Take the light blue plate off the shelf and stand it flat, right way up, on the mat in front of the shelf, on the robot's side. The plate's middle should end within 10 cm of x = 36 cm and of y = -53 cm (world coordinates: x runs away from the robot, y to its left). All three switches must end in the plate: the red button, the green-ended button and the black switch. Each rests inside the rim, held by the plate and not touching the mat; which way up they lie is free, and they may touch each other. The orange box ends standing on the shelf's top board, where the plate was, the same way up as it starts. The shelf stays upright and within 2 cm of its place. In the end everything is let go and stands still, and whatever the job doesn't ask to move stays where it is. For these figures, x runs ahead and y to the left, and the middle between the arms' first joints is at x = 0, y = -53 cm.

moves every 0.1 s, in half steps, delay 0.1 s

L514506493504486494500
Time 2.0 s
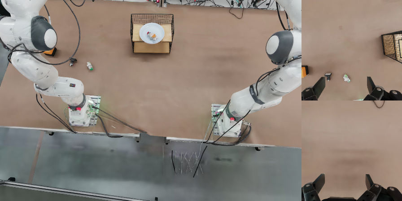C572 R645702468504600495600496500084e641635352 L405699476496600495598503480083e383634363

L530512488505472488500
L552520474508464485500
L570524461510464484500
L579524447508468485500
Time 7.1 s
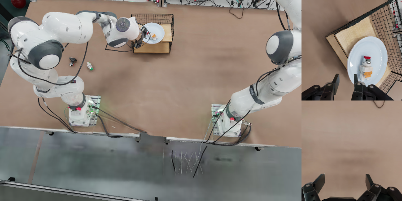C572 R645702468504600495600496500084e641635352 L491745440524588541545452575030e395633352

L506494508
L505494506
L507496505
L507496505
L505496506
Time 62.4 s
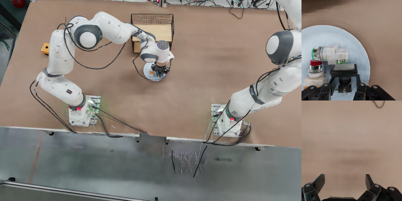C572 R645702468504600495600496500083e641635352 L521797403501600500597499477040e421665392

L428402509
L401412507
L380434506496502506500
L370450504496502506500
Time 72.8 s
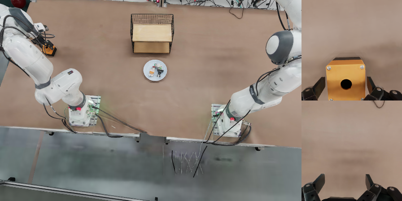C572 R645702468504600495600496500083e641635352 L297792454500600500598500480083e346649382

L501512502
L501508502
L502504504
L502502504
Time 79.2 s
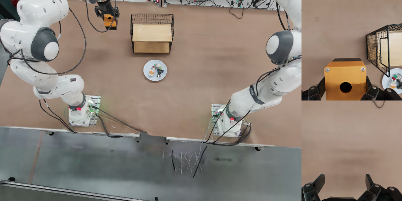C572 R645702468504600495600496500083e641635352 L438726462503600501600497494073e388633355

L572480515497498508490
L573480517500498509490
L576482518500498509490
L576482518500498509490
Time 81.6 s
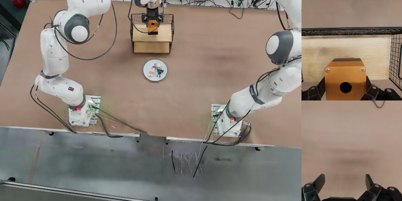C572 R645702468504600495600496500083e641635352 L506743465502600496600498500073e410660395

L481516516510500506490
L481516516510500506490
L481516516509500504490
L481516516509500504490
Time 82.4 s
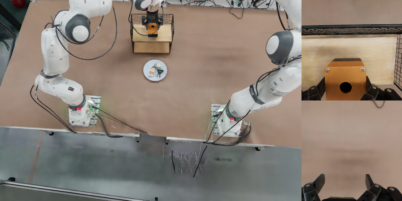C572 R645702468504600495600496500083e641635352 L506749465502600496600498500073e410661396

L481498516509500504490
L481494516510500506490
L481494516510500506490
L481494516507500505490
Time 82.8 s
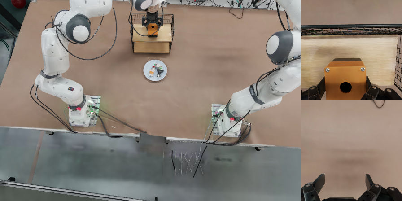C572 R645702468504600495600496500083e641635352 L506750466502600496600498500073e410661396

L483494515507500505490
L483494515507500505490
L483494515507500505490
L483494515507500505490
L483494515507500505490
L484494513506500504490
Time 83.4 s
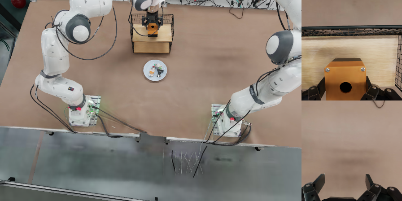C572 R645702468504600495600496500083e641635352 L505750466501600497600499500073e410661396

L487494506
L490492503
L492492502
L492492502
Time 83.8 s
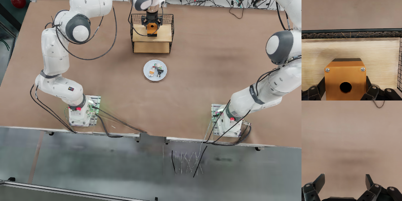C572 R645702468504600495600496500083e641635352 L505750467500600499600500500073e410661396

L492492502
L492492502
L492492502
L493492499
L495494498
L496496496
L496498496
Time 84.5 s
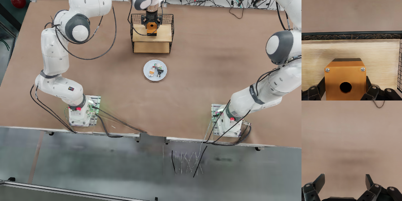C572 R645702468504600495600496500083e641635352 L504750468500600499600500500073e410661396

L497500495
L497500495
L497500495
L497510495
L498522496
L498526496
L499528498
L500526500
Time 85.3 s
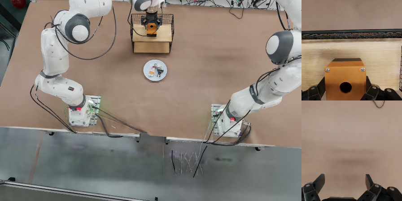C572 R645702468504600495600496500083e641635352 L504751468500600500600500500073e410661396

L501526502
L504522503500500500514
L504516504500500500511
L504514504500500500511
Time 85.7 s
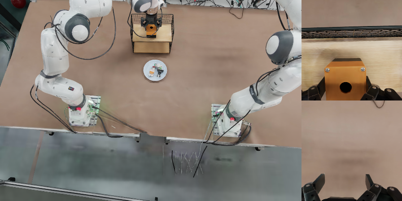C572 R645702468504600495600496500083e641635352 L503754467499600500600501499074e410661396

L506512504499500498508
L506512504
L506512504
L506512504
L506512504
L504512504
L504510503
L504510503
L504482503
L504456503
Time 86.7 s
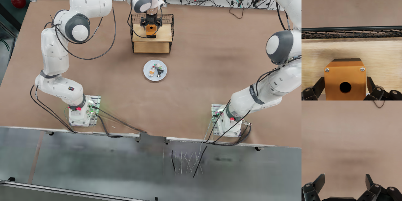C572 R645702468504600495600496500083e641635352 L503754467500600500600500499083e410661396

L504432500
L502412495
L499406480
L498408470
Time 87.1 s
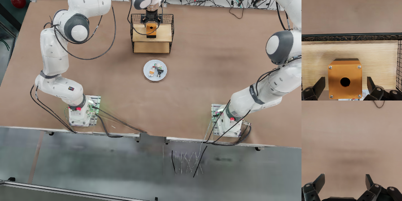C572 R645702468504600495600496500083e641635352 L504746469500600502600500500083e409660395

L499416453
L499424440493500499500
L499434427493498499500
L497444417493498499500
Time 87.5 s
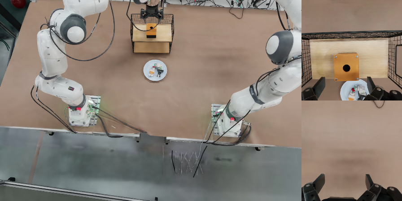C572 R645702468504600495600496500083e641635352 L505733465499600503600501499083e408655391

L493464432491498500500
L488482450491498500500
L488494468491498500500
L491502478490498498500
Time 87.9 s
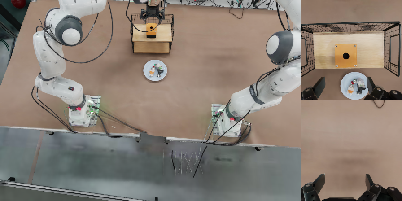C572 R645702468504600495600496500083e641635352 L505727458499600504600501499083e407651387

L495502480490498498500
L497500481489498496500
L499498480491500496500
L499498480491500496500
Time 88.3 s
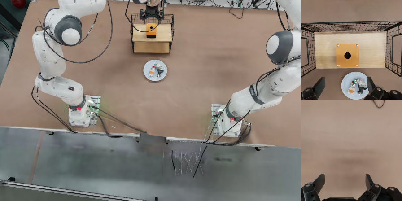C572 R645702468504600495600496500083e641635352 L504728458498600503600502500083e407651386

L501498479492500497500
L501496479492500497500
L502496481492500497500
L502496481492500497500
L502496481492500497500
L502496481492500497500
L502496481492500497500
L499496485494500496500
L496496488
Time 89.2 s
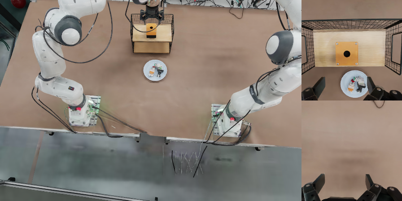C572 R645702468504600495600496500083e641635352 L504728456499600501600501500083e407651386

L495496494
L494496496
L495498498
L496498497
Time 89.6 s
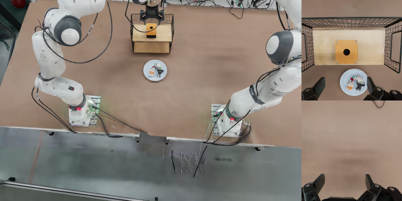C572 R645702468504600495600496500083e641635352 L504728455500600500600500501083e406650386

L496500497
L496500497
hold
hold
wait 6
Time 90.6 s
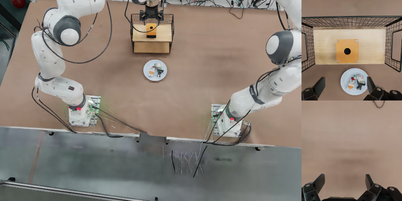C572 R645702468504600495600496500083e641635352 L504728455500600500600500500083e406650386

hold
hold
hold
hold
hold
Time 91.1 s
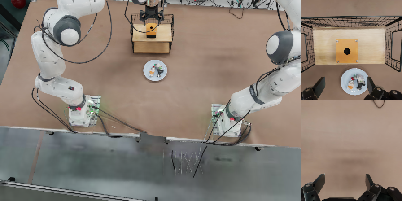C572 R645702468504600495600496500083e641635352 L504728455500600500600500500083e406650386

done
